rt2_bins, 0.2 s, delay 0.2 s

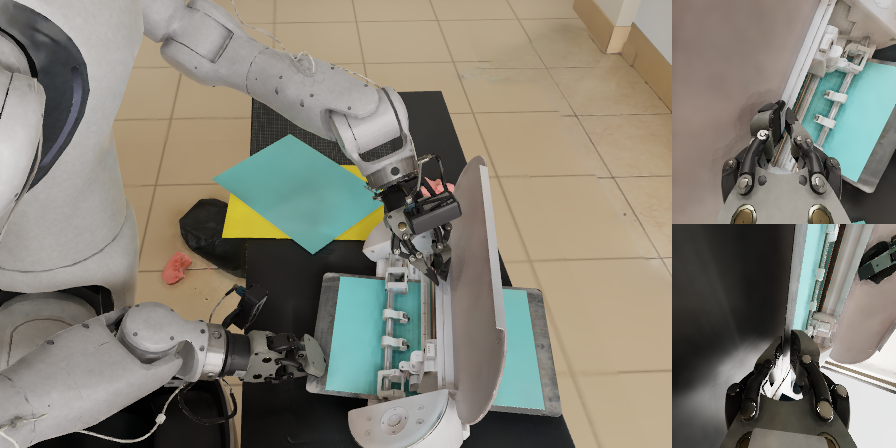R 299 -200 35, 92 -1 -40, 40 0 92, 10. L 483 -149 122, 28 -70 -66, -95 -12 -28, 0. Camera 220 -718 808, 14 71 -69, 98 -19 0

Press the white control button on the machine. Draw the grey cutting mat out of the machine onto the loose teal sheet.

0 112 127 128 128 129 133 255 128 128 128 128 128 128 255
